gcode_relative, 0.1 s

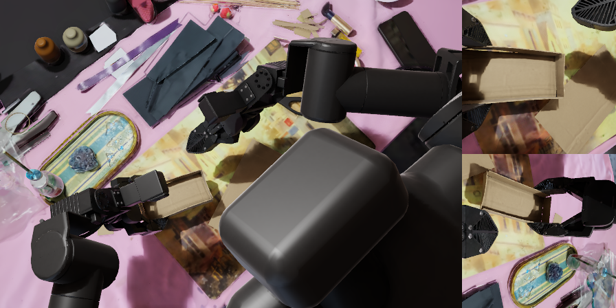R 323 -14 107, 12 69 -72, 98 -17 0, 0. L 286 114 46, -14 -40 -91, -95 32 0, 69. Camera 90 79 1204, 15 -12 -98, -63 -78 0

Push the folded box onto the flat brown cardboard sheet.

T2 G91 G1 X-6.2 Y-7.3 Z-0.8 A0.2 B-0.1 C2.8 S58.1
